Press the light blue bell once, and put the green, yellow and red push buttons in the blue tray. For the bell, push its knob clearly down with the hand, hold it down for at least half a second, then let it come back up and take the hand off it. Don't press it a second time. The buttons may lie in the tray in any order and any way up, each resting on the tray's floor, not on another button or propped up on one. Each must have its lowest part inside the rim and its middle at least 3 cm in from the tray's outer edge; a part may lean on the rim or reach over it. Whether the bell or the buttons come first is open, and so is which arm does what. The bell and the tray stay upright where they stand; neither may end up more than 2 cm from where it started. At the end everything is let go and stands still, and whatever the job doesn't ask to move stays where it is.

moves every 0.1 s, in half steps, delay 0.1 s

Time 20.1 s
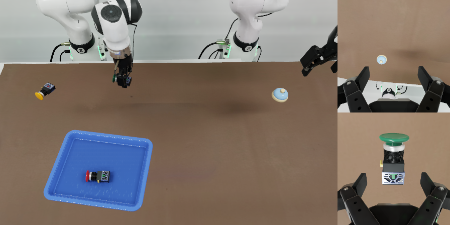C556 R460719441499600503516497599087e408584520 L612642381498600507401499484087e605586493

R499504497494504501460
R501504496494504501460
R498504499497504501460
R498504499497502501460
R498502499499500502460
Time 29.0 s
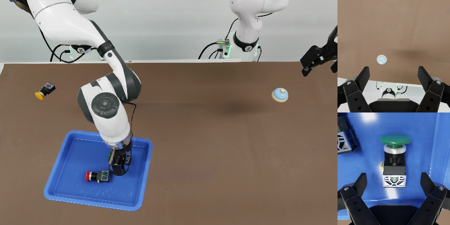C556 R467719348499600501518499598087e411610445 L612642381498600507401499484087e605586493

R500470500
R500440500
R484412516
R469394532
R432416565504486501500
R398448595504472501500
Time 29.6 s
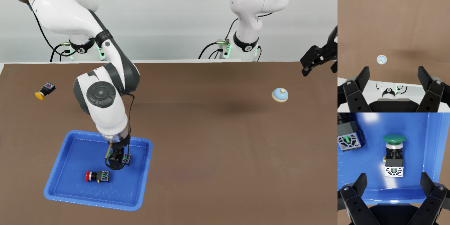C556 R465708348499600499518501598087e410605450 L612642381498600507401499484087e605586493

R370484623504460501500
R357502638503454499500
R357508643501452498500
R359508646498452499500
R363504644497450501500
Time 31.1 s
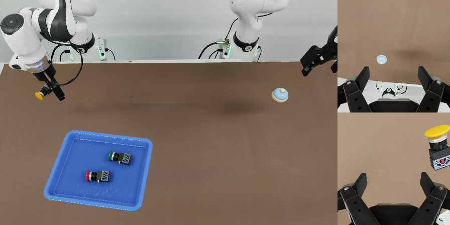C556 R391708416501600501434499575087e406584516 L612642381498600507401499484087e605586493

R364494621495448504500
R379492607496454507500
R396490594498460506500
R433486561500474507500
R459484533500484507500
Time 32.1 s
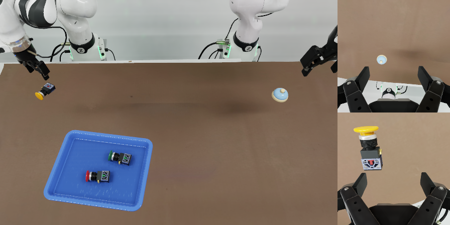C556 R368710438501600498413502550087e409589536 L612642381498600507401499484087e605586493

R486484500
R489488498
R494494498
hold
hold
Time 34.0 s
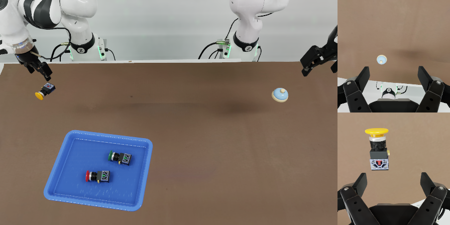C556 R372708434497600500412498548087e409588533 L612642381498600507401499484087e605586493

R528558468498506496500
R522556478499508494500
R520550484499508494500
R521546487498508496500
R521532487496508495500
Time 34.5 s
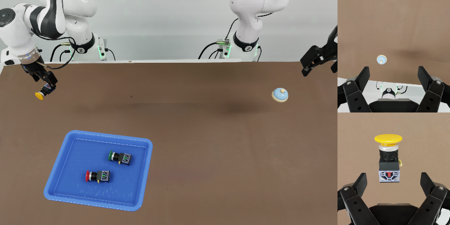C556 R374717431497600501412497547087e405585523 L612642381498600507401499484087e605586493

R519522489495508497500
R519512489495508497500
R519508489495506497500
R518506491495506497460
R520506492495506497460
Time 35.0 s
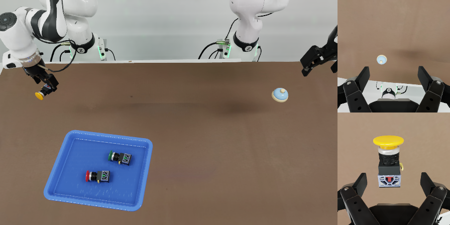C556 R375719430498600501412498547087e404584520 L612642381498600507401499484087e605586493

R517506492497506498460
R512506496497504498460
R507504497498502499460
R503502499500502500460
R500500500500500500462
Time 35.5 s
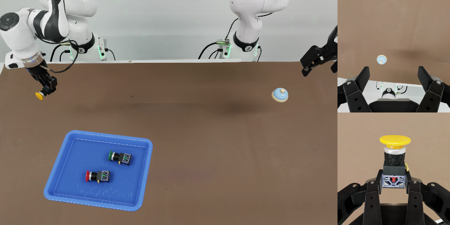C556 R377720429499600499413500549037e404584520 L612642381498600507401499484087e605586493

R498500499500500500463
R498500499500500500463
R498500499500500500463
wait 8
R498476499
R498452499
R501416498
R504382498
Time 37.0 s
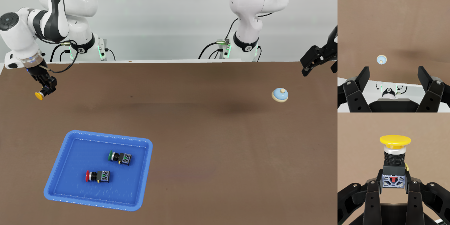C556 R377719429499600499413500550037e404584521 L612642381498600507401499484087e605586493

R522374474
R542380456
R569416426
R587450406
R595476393
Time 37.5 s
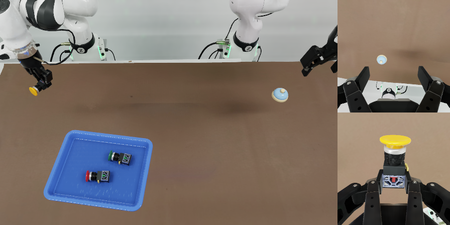C556 R384700418499600496413501550037e406585524 L612642381498600507401499484087e605586493

R596492381507500500490
R593500372508500498490
R591502364507500497490
R592502362
R592500362
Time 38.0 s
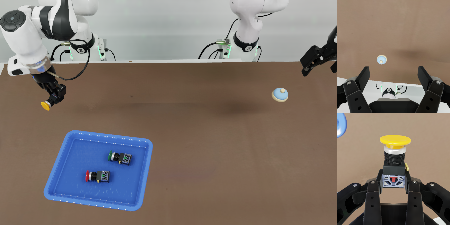C556 R402700397499600497413500549037e404583506 L612642381498600507401499484087e605586493

R592498362
R589494362
R585492365
R579492367504500505490
R566494383504500508490
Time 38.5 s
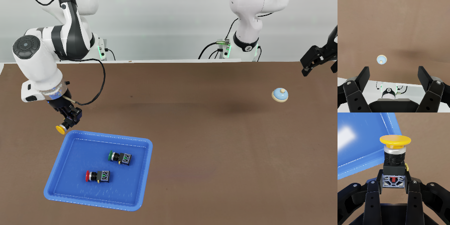C556 R421701373502600497413503550037e403586482 L612642381498600507401499484087e605586493

R555496395504500508490
R539506416504500508490
R527514431504500508490
R513526448502498508490
R505536460502498508490
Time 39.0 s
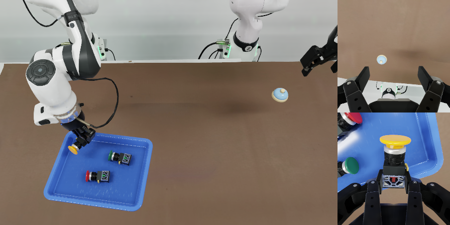C556 R433706359503600499413503550037e403592466 L612642381498600507401499484087e605586493

R497542472502498508490
R493546478499500509490
R488528482497500508490
R486508486497500508490
R484490487497498508490
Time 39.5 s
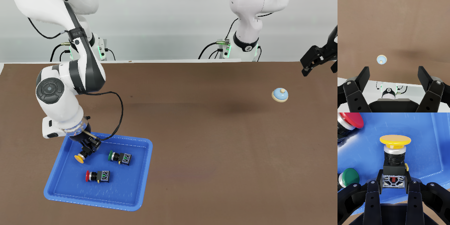C556 R434716357503600501414502550037e403596459 L612642381498600507401499484087e605586493

R482480488497498508490
R482478488496498509490
R482480491496498509490
R484484494497500508490
R488486499
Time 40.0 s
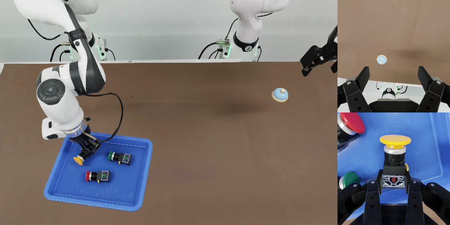C556 R433715355501600499413501550037e403597458 L612642381498600507401499484087e605586493

R492490504
R496492507
R497494508
R498496506
R499500504
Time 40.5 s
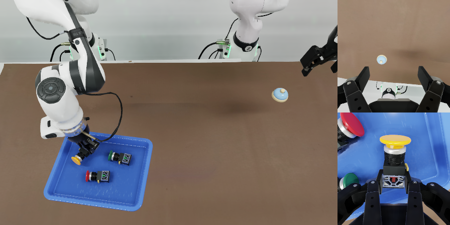C556 R432713355499600499413500550037e404596458 L612642381498600507401499484087e605586493

R499502504
R499504504
R499504504
R499504504
R501502503
R499502502
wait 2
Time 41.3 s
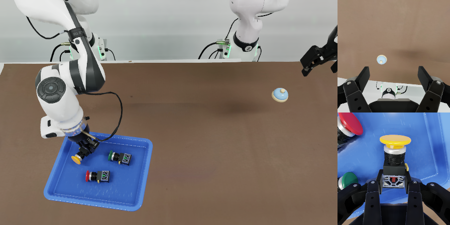C556 R432714355499600499413499550037e404596459 L612642381498600507401499484087e605586493

R501510498
R501520498
R501528498
R501534496
R503536492
R505536489
R506530487
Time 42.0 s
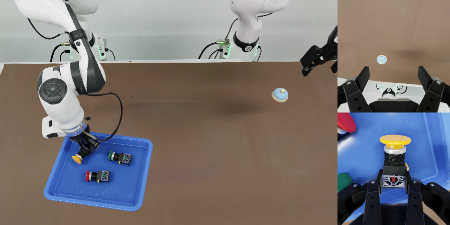C556 R432717357498600499413499550037e404596459 L612642381498600507401499484087e605586493

R506522484
R506516484
R506512484
R506512484498500499540
R506512484498500499540
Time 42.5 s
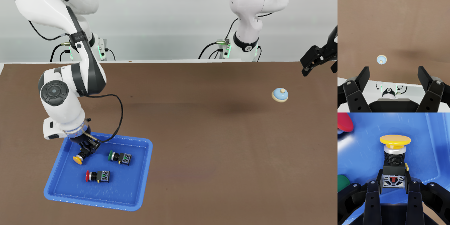C556 R432718357498600499413499550037e404597458 L612642381498600507401499484087e605586493

R504512486499500497540
R503510488501500498540
R502506489501500498532
R501502491500500500520
R502498494500500500508
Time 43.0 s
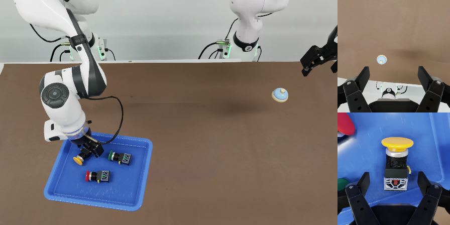C556 R432720356499600499413500550083e404598456 L612642381498600507401499484087e605586493

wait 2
R499498504
R499500504
R499500504
R499500504
R498500506
R498500506
R498500503
hold
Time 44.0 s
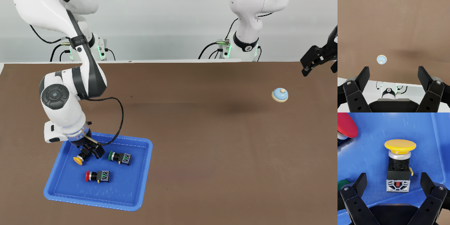C556 R432720355499600499413500550087e404598456 L612642381498600507401499484087e605586493

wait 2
R499474502
R499448502
R499414502
R501388503
R498376521
R497376537
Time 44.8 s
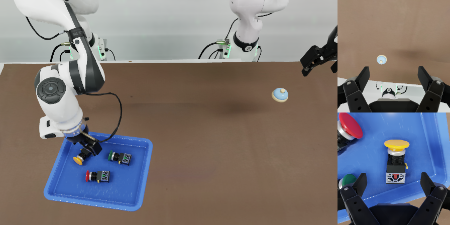C556 R431708354496600499414497550087e404595461 L612642381498600507401499484087e605586493

R493392575502498494500
R486406608500498493500
R476424638500496493500
R466434655500496493500
R465446647500496493500
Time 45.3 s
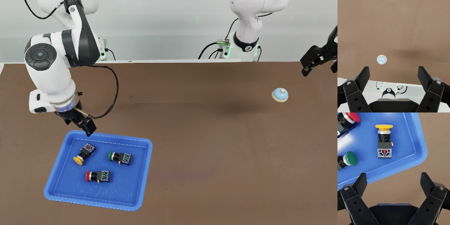C556 R429692366496600499414497551087e404588475 L612642381498600507401499484087e605586493

R468454630499498494500
R479472589497498493500
R489486555498498492500
R496498531498496492500
R499504516501496491500
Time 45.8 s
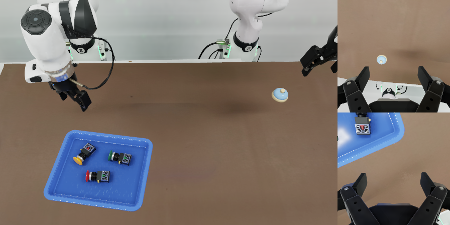C556 R424684383495600499414496551087e404583495 L612642381498600507401499484087e605586493

R503504509501496491500
R504502508498498492500
R501500506499498494500
R501498503
R502498504
